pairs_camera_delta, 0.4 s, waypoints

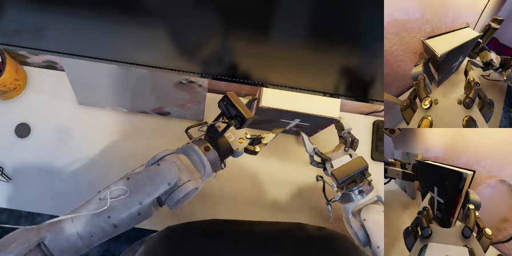R 276 -7 872, -49 -87 -3, 87 -49 -7, 74. L 160 -25 859, 81 -52 29, 59 74 -34, 75. Camera 1031, 0 -21 -98

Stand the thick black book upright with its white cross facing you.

R: position x=-13 y=-6 z=+0 rotation rx=-0.7 ry=-1.4 rz=-1.7 grip=-5 | L: position x=+12 y=+0 z=-6 rotation rx=-0.8 ry=+1.3 rz=+1.4 grip=-5
